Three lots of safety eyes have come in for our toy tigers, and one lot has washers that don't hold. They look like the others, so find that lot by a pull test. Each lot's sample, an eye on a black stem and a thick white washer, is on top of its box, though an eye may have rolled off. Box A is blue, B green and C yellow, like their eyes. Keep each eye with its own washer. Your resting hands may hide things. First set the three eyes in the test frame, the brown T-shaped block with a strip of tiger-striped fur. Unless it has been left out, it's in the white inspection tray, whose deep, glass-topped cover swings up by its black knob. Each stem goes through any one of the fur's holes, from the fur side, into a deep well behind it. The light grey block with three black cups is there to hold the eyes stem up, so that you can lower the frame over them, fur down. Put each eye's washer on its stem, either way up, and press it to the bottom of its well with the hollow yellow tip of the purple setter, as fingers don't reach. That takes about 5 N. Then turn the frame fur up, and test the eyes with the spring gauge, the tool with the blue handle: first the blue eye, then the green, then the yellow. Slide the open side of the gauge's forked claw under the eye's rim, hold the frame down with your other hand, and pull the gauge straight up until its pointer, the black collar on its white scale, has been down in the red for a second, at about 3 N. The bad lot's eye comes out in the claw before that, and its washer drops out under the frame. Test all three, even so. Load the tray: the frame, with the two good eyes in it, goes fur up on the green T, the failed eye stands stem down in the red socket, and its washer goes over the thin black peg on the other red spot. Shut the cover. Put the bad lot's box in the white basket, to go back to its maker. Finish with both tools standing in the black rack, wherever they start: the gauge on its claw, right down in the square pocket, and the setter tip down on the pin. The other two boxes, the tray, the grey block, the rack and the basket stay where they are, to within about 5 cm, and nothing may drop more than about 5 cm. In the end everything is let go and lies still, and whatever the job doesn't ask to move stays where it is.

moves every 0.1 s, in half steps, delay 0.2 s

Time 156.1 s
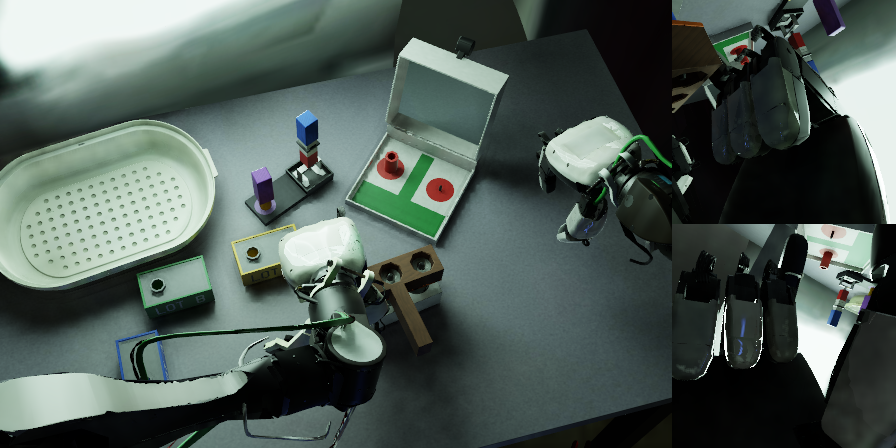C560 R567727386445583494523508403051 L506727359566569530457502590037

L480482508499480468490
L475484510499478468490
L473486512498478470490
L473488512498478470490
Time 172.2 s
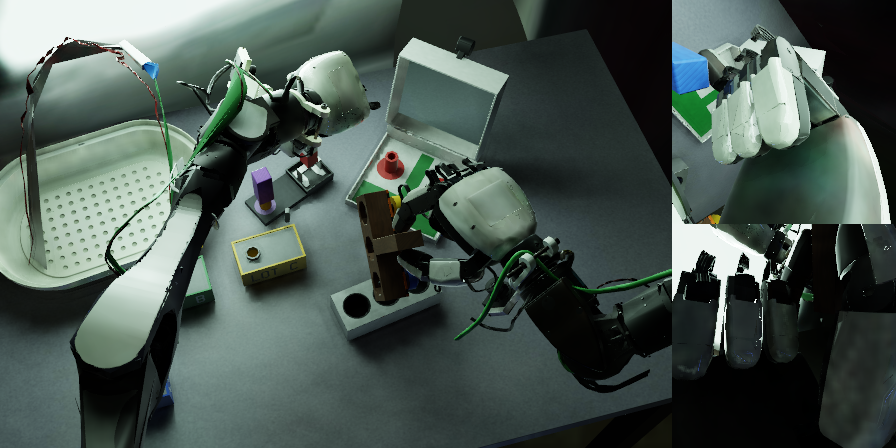C560 R516703361406534496520544412017 L488721413500600501576500565021

L504500501500500500489
L500500500500500500489
R497502497507494498490
R494506494515488495490
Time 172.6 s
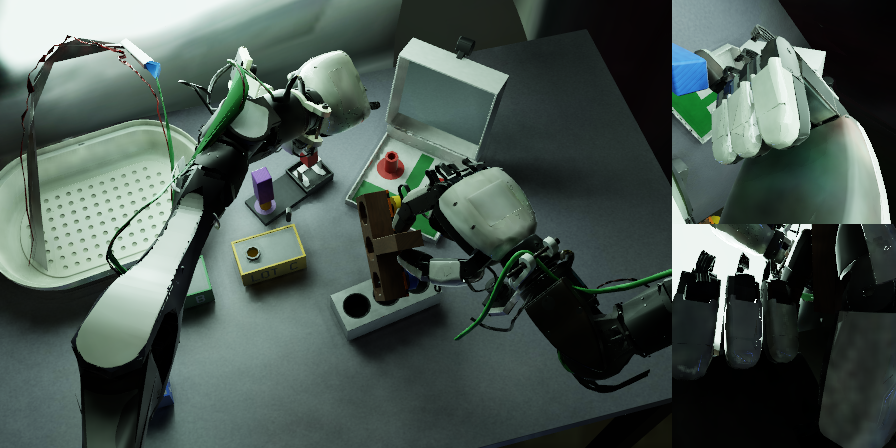C560 R516703361406534496520544412017 L489721413500600501577500564021

R489510488524482492490
R488514487531478492490
R484514484532476492490
R483514483533476490490
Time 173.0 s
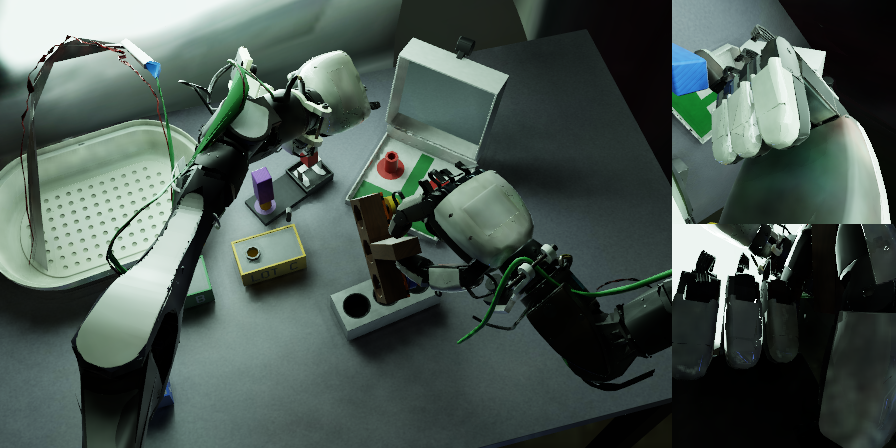C560 R514704359408539491531555422017 L489721413500600501577500564021

R484514484533476490490
R484516484531474490490
R484518484533474490490
R484518486533476490490
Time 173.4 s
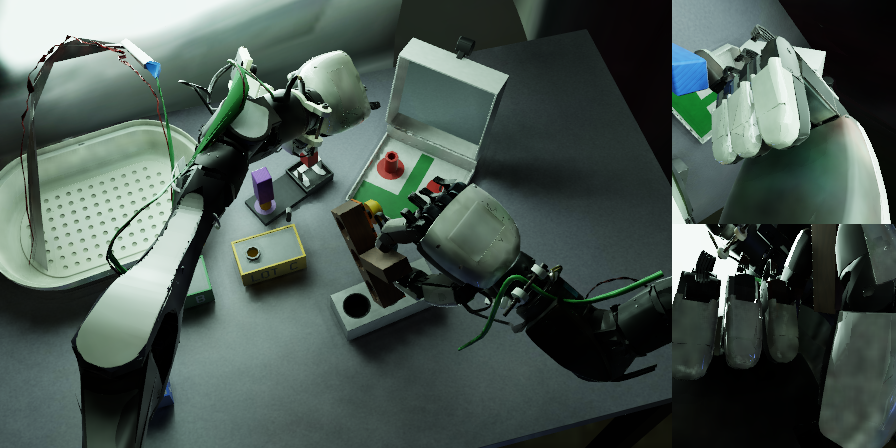C560 R511707356413547485546567442017 L489721413500600501577500564021

R484518484533476490490
R484518484533476490490
R486518485533476490490
R486520486533476490490
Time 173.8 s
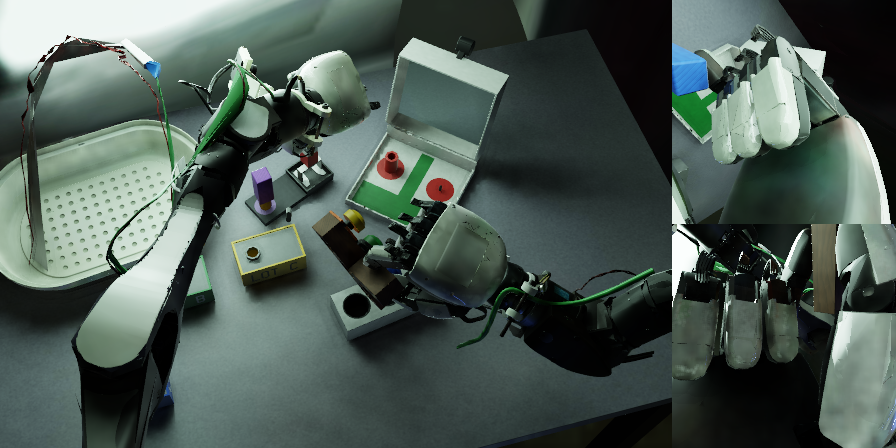C560 R508710353419556483558574467017 L489721413500600501577500564021

R486520486533476490490 L500482500
R484522486533476490490 L499464497
R484520486532476492490 L495446479508502496490
R483518488532478492490 L484442461514502490490
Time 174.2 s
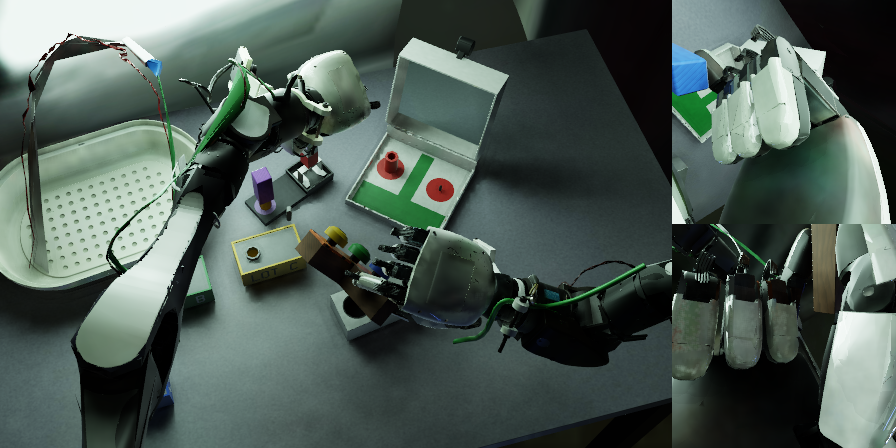C560 R506714350426565483567574494017 L489719412500600499577501564021

R489510494521486495490 L478462465512500491490
R491508495517488495490 L467478455510492491490
R489510494518488496490 L470482441512488491490
R488512492520486497490 L474484423511488487490
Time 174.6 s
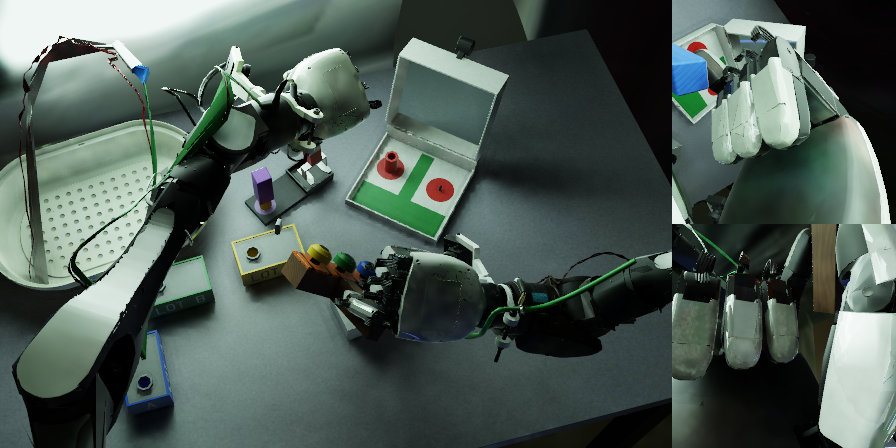C560 R504717348432571485570570513017 L487711407505600508577491564021

R491508495513490498490 L477492445507492492490
R491508495514490496490 L472490446501486492490
R489510494518488496490 L471486439504482495490
R488512492523486495490 L475482426505480493490
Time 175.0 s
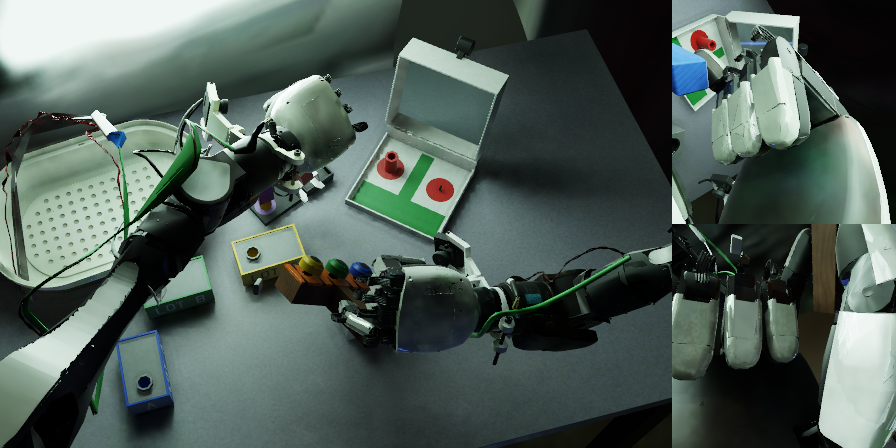C560 R503719347435575488571565527017 L484709395510599514572484568021

R489508494515490499490 L481492447500484494490
R489508494513490498490 L479490446497484497490
R489510494518488498490 L475486438497480501490
R488514492521484495490 L475482426497480501490
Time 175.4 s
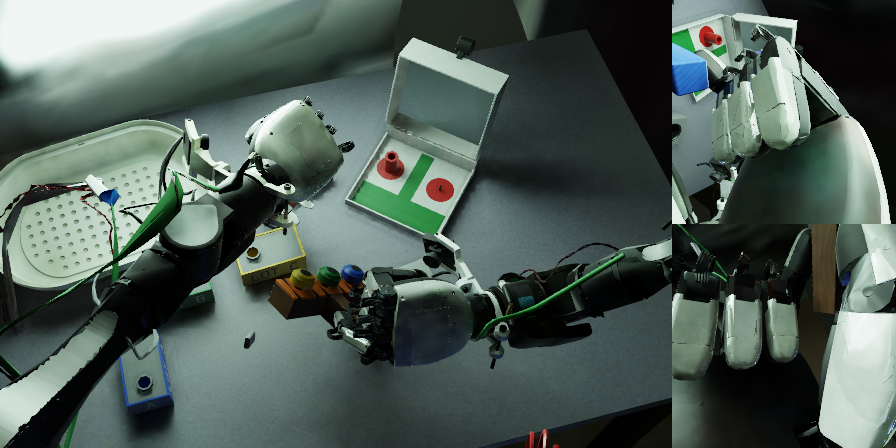C560 R502722345438578491570560540017 L481707384512598516564480575021

R491508495514490496490 L480488448496486501490
R489508496515490499490 L481490447492484499490
R489510494518488498490 L480488436489480500490
R486514491521486495490 L483486422487478500490
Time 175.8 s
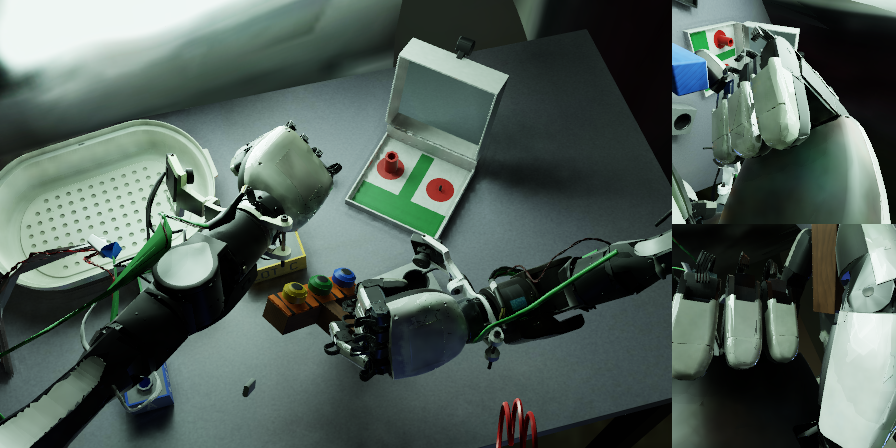C560 R500724344442581495568552552017 L477705374506598517557483581021

R489510494514490496490 L487490447492486499490
R489508494515490499490 L482488449491488501490
R488512492518488498490 L479484440490486505490
R486516491520484497490 L477482426485482505490
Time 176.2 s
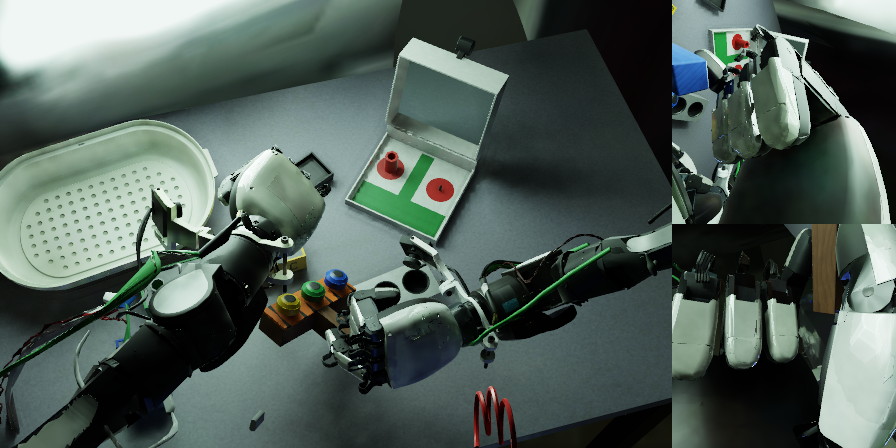C560 R499727343445583500565543562017 L475703362504599511549489586021

R489508494513490498490 L486490449490490503490
R486512491520486497490 L488506456491492501490
R485520488527482495490 L485520452490492503490
R481526487532476492490 L487516466492494504490
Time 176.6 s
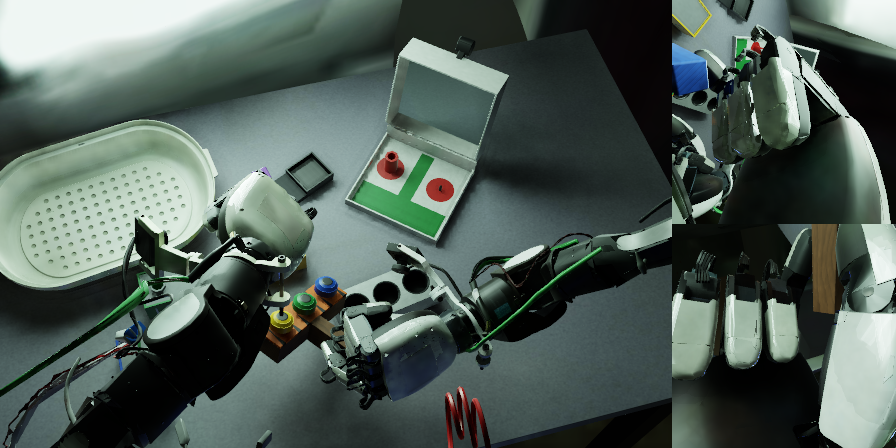C560 R498730341447585505560533573017 L472701352501600504542496591021

R480528484532476492490 L493506485
R477528486534476493490
R479528486530478494490
R483518488520484497490
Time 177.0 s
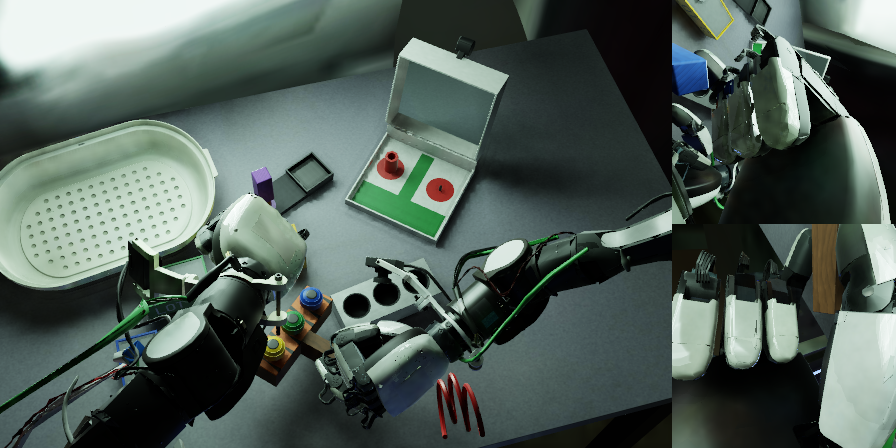C560 R495736339452586515549512587017 L470703347500600500539500592021

R488514492511492500490
R491514497506496502490
R494516500
R495516496502498501490
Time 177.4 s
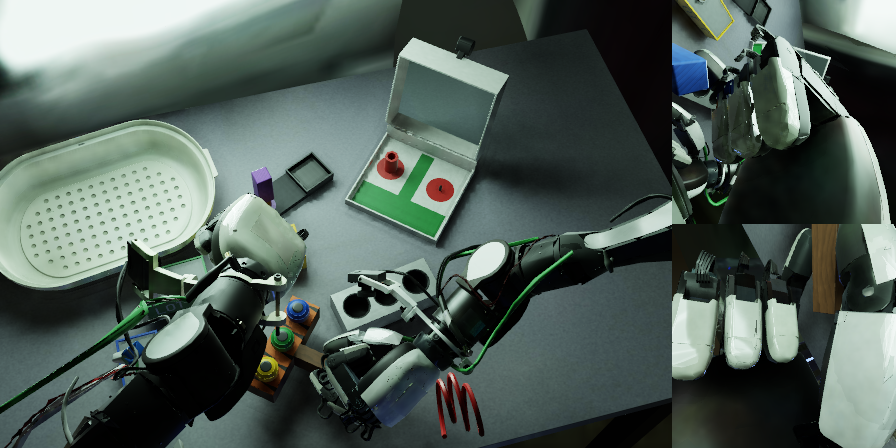C560 R494740337452585520542502591017 L470703347500600500539500592021

R495516496
R495514496504498499490
R495514496
R494506498
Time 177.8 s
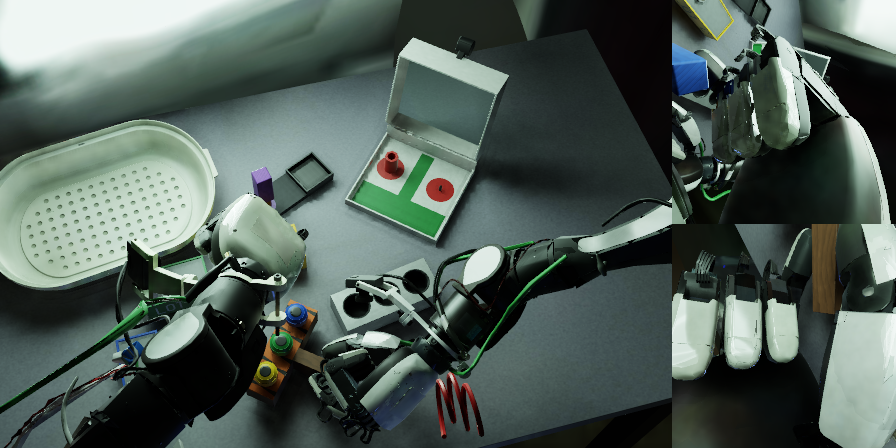C560 R494743338453585521541500591017 L470703347500600500540500592021

R496502499
hold
hold
hold
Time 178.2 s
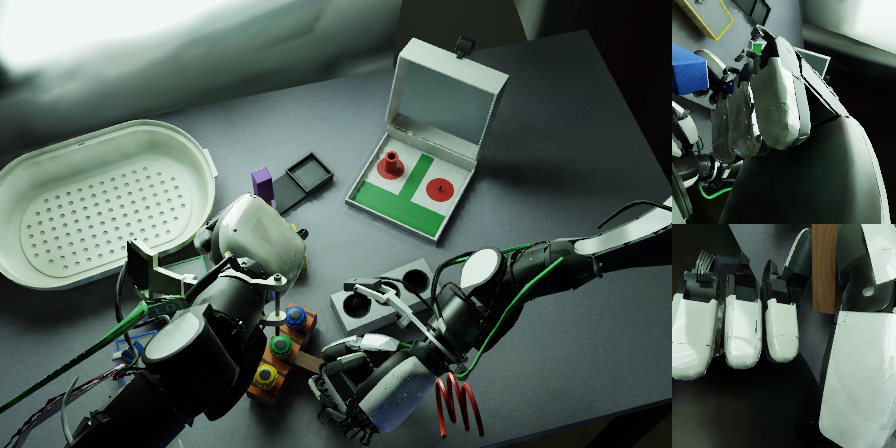C560 R493744337453586522540499591017 L470703347500600500540500592021

hold
hold
hold
hold
hold
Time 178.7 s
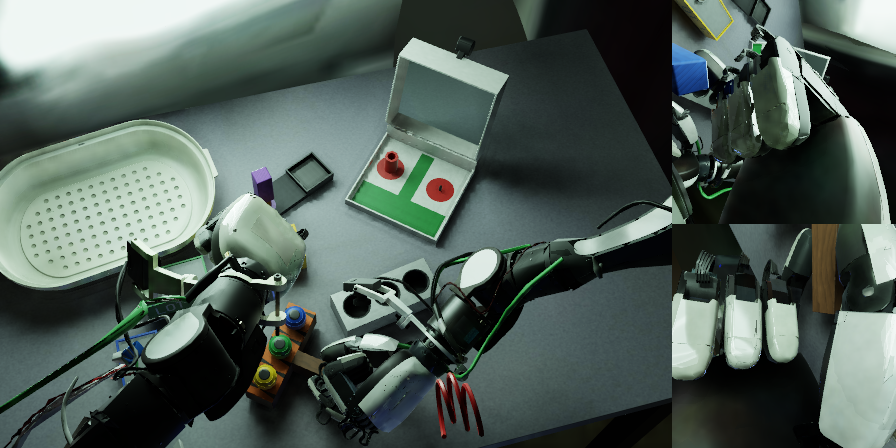C560 R493744337452585522540499591017 L470703347500600500540500592021

R494498498501500503490
R489496494
R486496493501498504490
R489496494
R495496496
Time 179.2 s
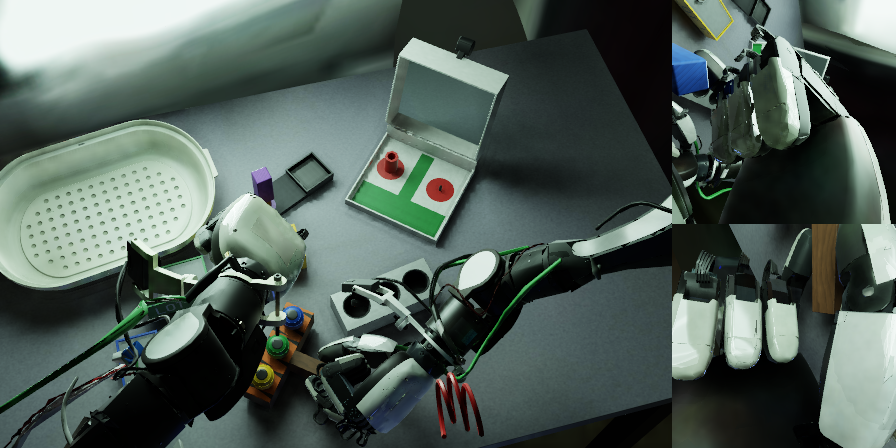C560 R492744337451584522540499591017 L470703347500600500540500592021

R498496499
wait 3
R500502500
R500508500
R500514500
R501518496501500498490
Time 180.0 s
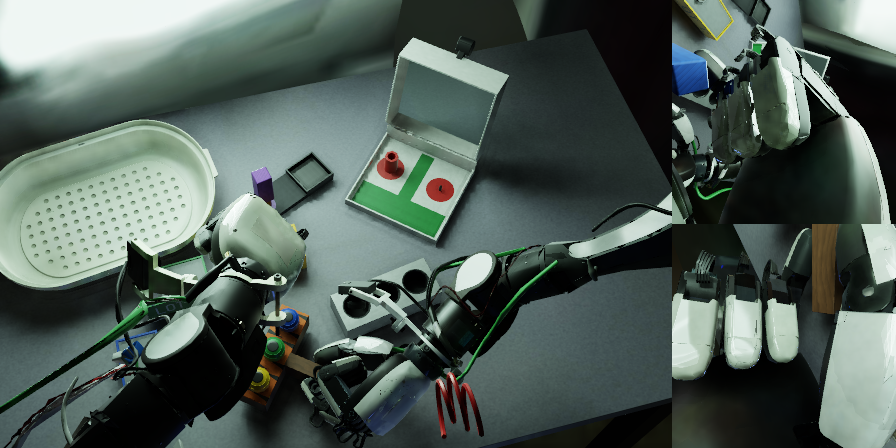C560 R491743336450584522540500592017 L470703347500600500540500592021

R501518496
R504518499
R508516503
R507514498
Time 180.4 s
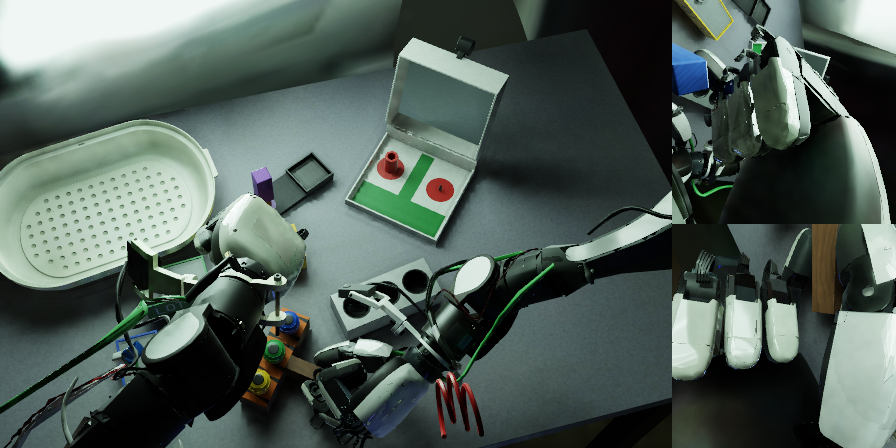C560 R491746336450583522540499592017 L470703347500600500540500592021

R506512500
R507512498
R507512498
R505512498
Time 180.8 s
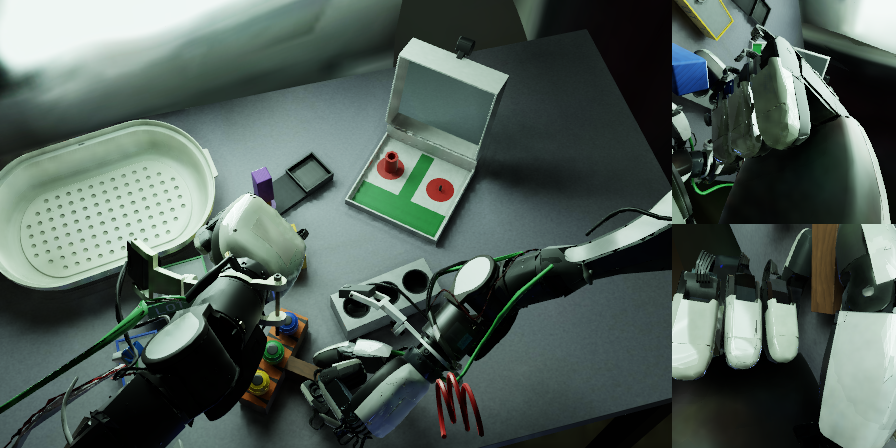C560 R491746336448583522539500592017 L470703347500600500540500592021

R507512498
R504510499
R504510499
R504508499
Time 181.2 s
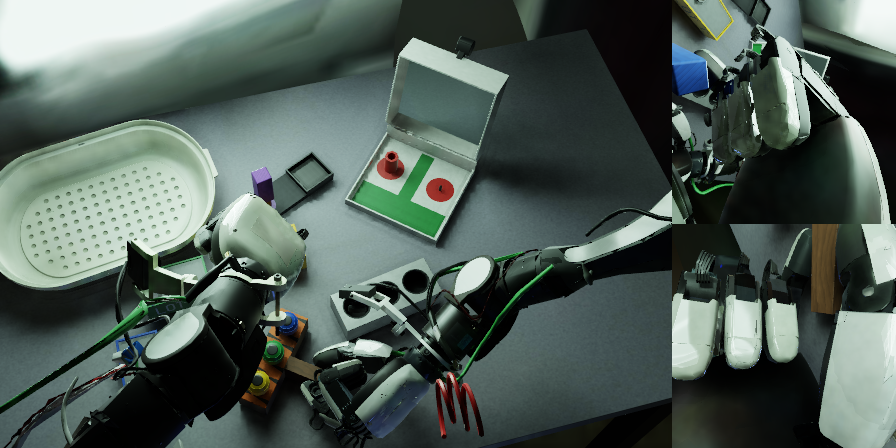C560 R491746336448583522539500592017 L470703347500600500540500592021

R504508499 L512512519
R504508499 L522522533
R504508499 L529526538499500502490
R504508499 L527522531
R504508499 L519516524
R504508499 L512518515
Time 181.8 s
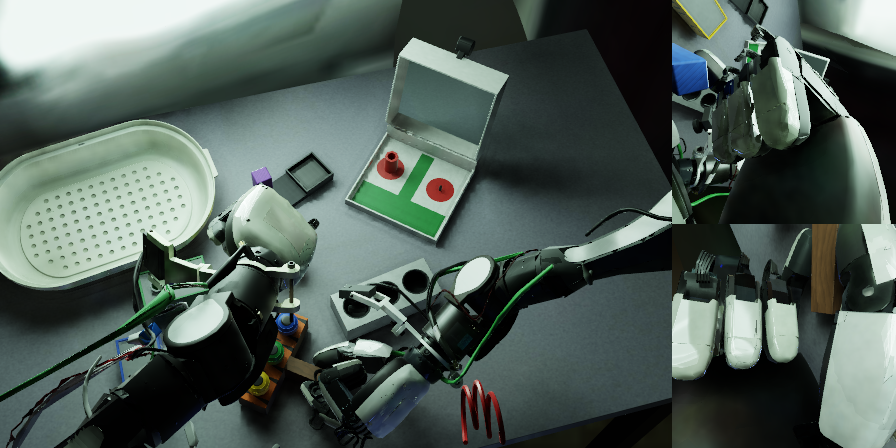C560 R491746336448582522539500592017 L474707353501600500538499592021

R504508499 L506520508
R504508499 L502520505
R504508499 L502518505
R504508499 L503516503
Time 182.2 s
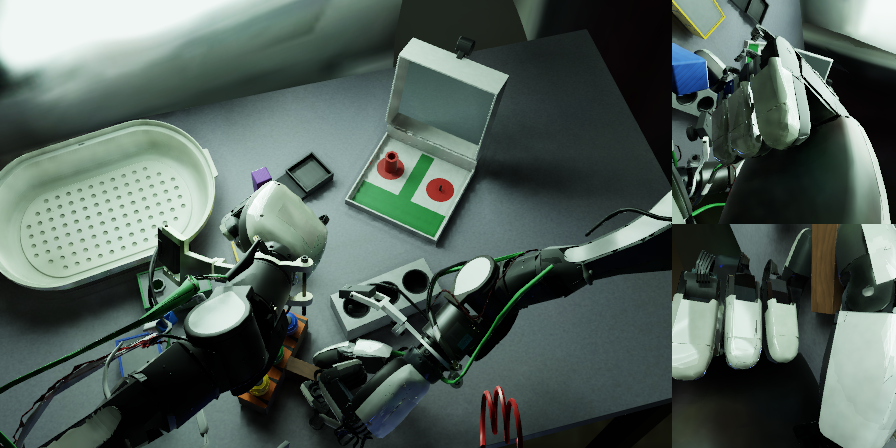C560 R491746336448582522539500592016 L475710355500600500538500592021

R504508499 L503516503
R504508499 L503514503
R504508499 L501510503
R504508499 L499504502
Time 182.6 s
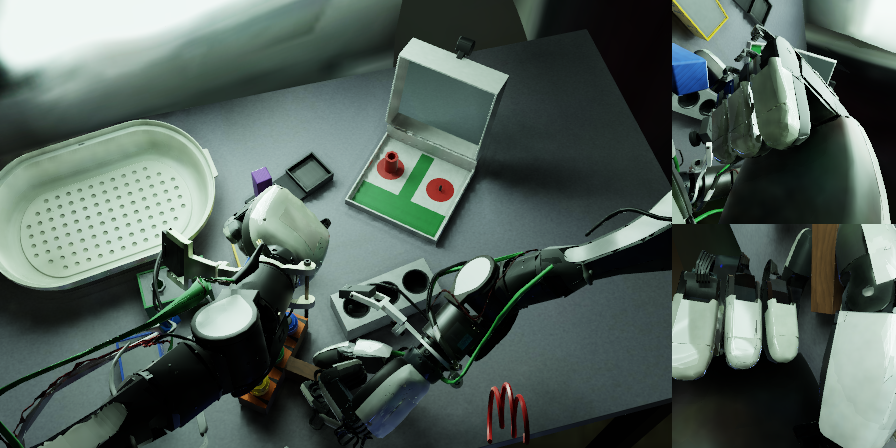C560 R491746336448582522539500592016 L476712355500600500538500592021

R504508499
R504508499
R504508499
R504508499
R504508499
R504508499
R504508499 L505506498
R504508499 L508510494
R504508499 L508508496
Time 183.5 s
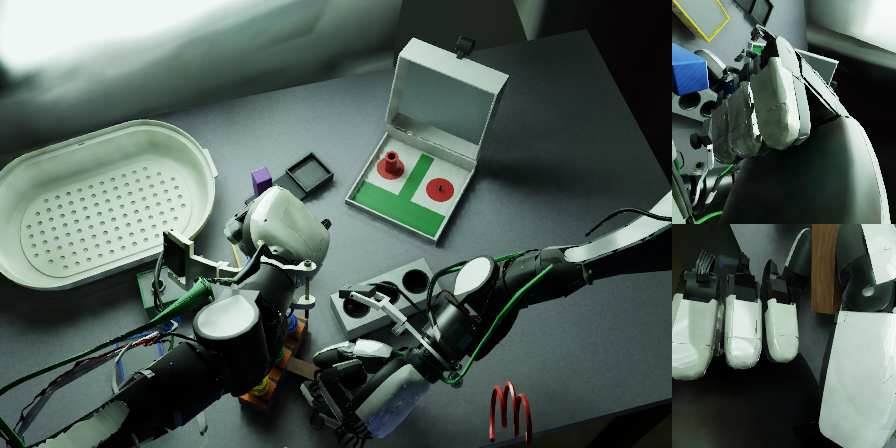C560 R491746336448582522539500592016 L476713355500600500538500592021

R504508499 L503508499
R504508499 L503510499
R504508499 L500512500
R504508499 L500510500
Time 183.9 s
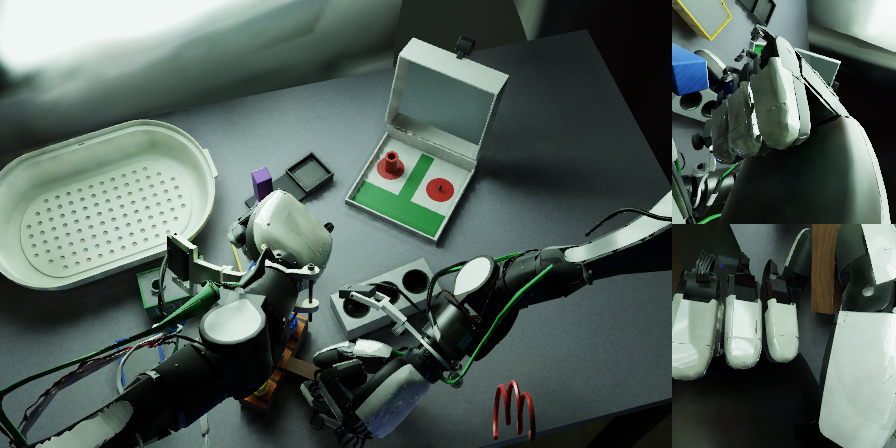C560 R491746336448582522539500592016 L477715355500600500538500592021

R504508499 L500512500
R504508499 L500500500
R504506499 L500500500500500500490
R504508499
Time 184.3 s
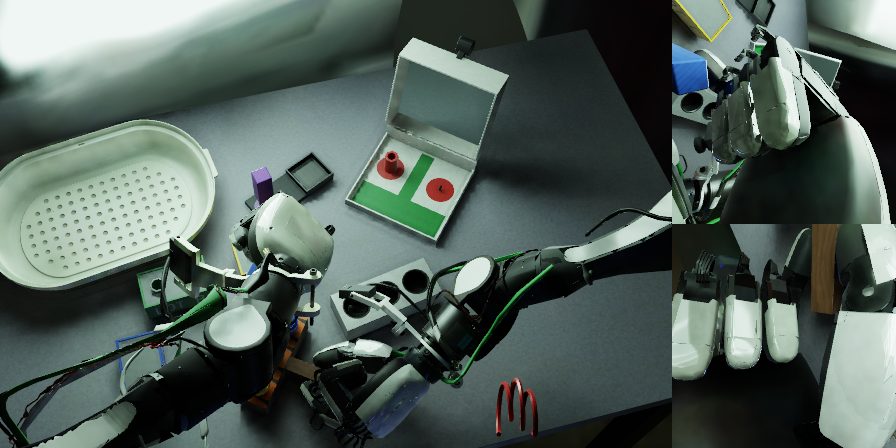C560 R491746336448582522539500592016 L477716355499600501539499592021

R504508499
R504508499
R504508499
R504508499 L501498496
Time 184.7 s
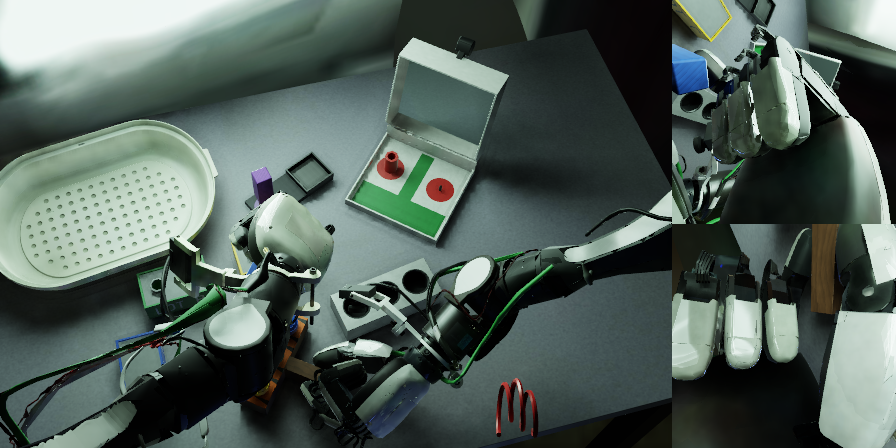C560 R491746336448582522539500592016 L477716355499600501539499592021

R504508499 L503496492496500501490
R504508499 L506496494
R504508499 L513498494
R504508499 L511498498
R504508499 L514498496
R504508499 L517498495
